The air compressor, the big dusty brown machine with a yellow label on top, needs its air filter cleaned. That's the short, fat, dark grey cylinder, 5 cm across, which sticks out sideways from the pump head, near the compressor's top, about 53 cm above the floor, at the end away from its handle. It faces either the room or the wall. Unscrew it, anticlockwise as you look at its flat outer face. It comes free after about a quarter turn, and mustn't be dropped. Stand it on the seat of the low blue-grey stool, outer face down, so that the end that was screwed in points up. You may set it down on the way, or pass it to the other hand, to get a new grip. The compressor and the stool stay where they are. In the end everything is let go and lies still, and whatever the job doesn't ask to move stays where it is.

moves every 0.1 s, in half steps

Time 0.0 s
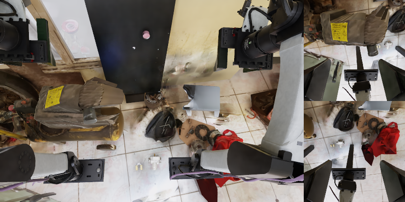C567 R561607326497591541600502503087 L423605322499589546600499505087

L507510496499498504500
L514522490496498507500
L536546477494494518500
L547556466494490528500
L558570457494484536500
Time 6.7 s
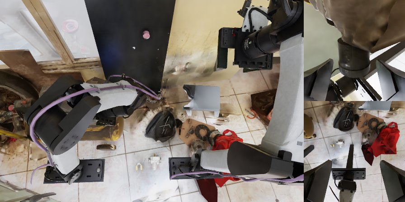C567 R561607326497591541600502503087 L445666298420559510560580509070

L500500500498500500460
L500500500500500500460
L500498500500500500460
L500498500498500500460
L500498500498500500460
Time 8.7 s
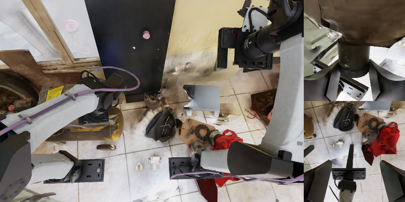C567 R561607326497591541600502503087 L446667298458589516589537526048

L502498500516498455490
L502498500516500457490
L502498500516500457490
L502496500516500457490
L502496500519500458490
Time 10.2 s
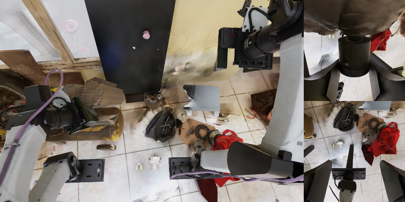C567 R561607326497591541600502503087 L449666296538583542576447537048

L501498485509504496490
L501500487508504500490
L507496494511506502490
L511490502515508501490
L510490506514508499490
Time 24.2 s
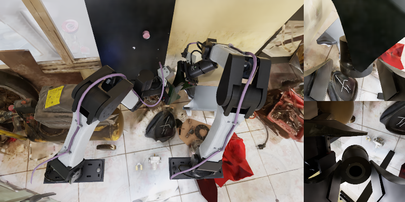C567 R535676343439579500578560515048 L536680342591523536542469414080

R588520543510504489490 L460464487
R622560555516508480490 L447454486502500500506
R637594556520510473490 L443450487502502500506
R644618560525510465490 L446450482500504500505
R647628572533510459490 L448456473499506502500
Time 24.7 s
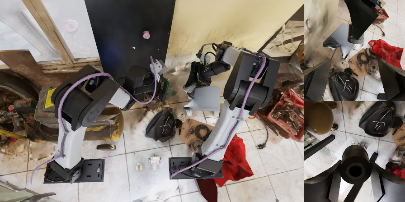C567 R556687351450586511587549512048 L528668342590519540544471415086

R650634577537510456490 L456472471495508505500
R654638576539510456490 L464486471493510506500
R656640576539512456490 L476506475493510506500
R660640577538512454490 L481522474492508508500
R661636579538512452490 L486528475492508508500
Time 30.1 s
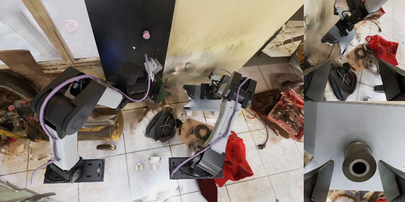C567 R603756369497588547600501504081 L523665339591522536541470414086

R507408513502500500506
R515362527505500497505
R520332540509500496500
R519346537509500496500
R512378524
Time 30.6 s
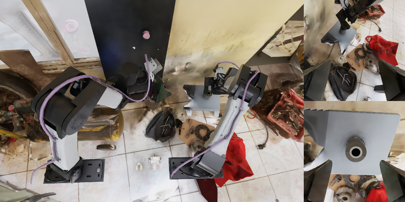C567 R604736373499586550600499504086 L523665339591522536541470414086

R503432505
R496468491495500503500
R496480491495500503500
R497476497
R501472504
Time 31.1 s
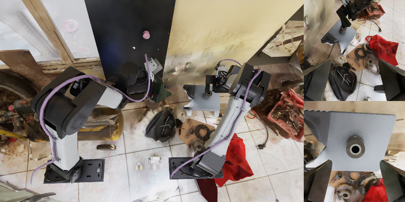C567 R604733372498587549600499504086 L523665339591522536541470414086

R503472503
R503472505
R504474509
R504480509
R501492504
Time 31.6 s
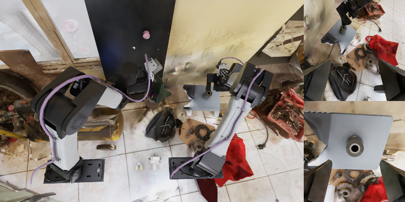C567 R604730373498587549600499504086 L523665339591522536541470414086

hold
R500504498
hold
hold
hold
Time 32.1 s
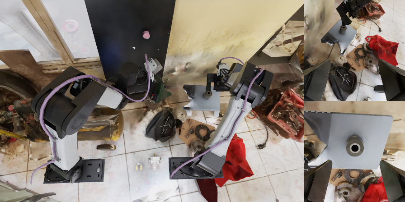C567 R604730373498587549600499504086 L523665339591522536541470414086

hold
hold
hold
hold
hold
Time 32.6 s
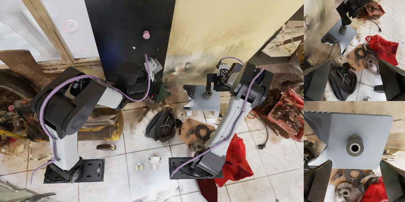C567 R604730373498587549600499504086 L523665339591522536541470414086

hold
hold
hold
hold
hold
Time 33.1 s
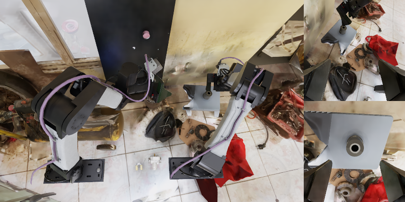C567 R604730373498587549600499504086 L523665339591522536541470414086

done
